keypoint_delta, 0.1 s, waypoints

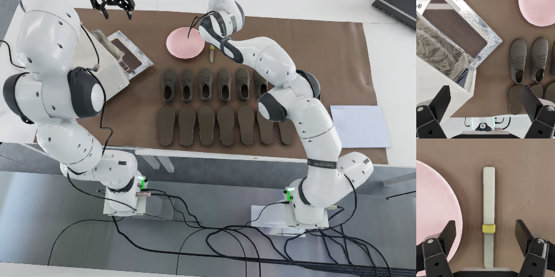R 21 1017 899, -9 97 21, 99 10 -5, 74. L -343 753 758, 3 100 -8, 100 -3 -7, 88. Camera 1085, 0 94 33, 100 0 0

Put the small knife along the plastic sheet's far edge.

R500508502513503497486500498 L500500500505500500496500500
